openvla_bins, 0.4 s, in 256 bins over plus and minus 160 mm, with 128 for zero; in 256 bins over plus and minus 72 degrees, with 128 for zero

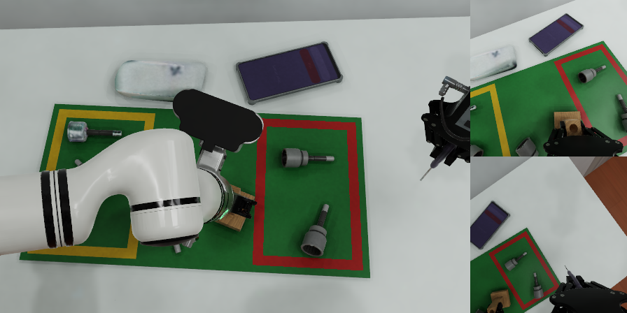R 244 -6 612, 0 42 91, 85 49 -22, 10. L -9 59 745, 15 8 99, 92 36 -17, 24. Camera 763, 0 -42 -91

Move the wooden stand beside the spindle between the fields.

128 128 128 128 128 128 0 128 129 131 128 128 128 0
